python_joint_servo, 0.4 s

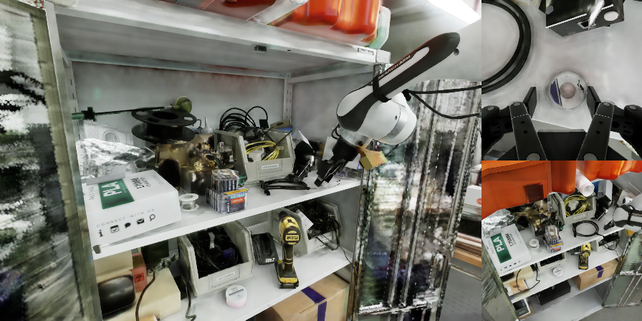R joints -36 19 24 -108 15 151 -44, 715 -143 334, 47 16 -87, 27 -96 -3, 60. Camera 172 452 572, 87 -45 -21, -46 -89 0
arm.servo_j([-0.630, 0.337, 0.418, -1.879, 0.270, 2.632, -0.761])
arm.gripper.move(0.060)

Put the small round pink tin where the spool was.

arm.servo_j([-0.602, 0.356, 0.397, -1.870, 0.226, 2.669, -0.714])
arm.gripper.move(0.061)
